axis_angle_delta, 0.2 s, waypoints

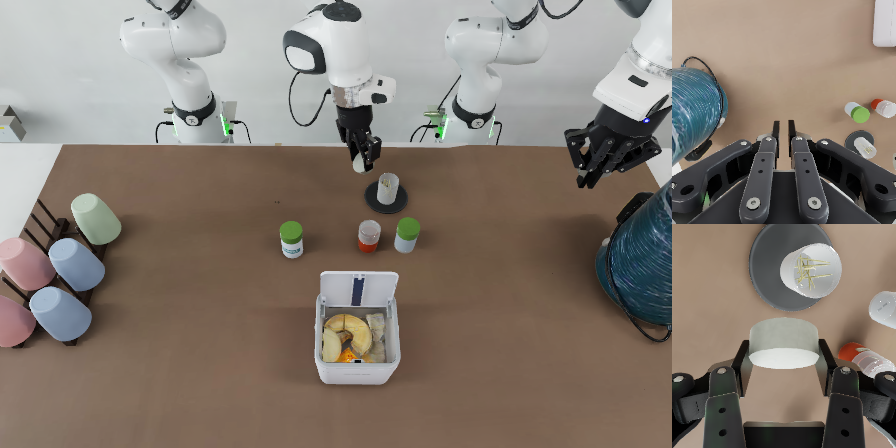R 318 58 129, 13 17 -98, 82 54 20, 49. L 590 382 374, 3 1 -100, -14 -99 -1, 12. Camera 1058 -30 889, -59 3 -81, 1 100 2

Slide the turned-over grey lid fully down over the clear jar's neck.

right position: 0.2 1.9 0.6; rotation: -0.65 -0.74 -0.17 14.9; gripper: 0.9
left position: 0.0 0.0 0.0; gripper: 1.2
